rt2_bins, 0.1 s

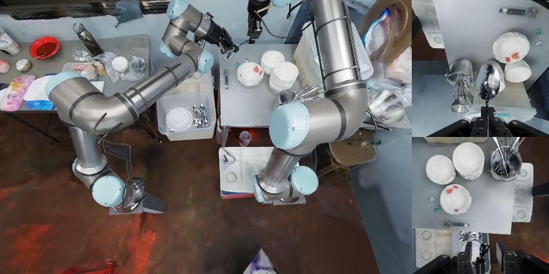R 550 -212 444, -1 0 -100, -100 -1 1, 40. L 555 -156 381, 0 -76 -64, 100 0 0, 5. Camera -142 7 1076, 38 -1 -92, -6 -100 -1

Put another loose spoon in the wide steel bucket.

0 128 128 127 128 128 128 139 128 128 128 128 128 128 255
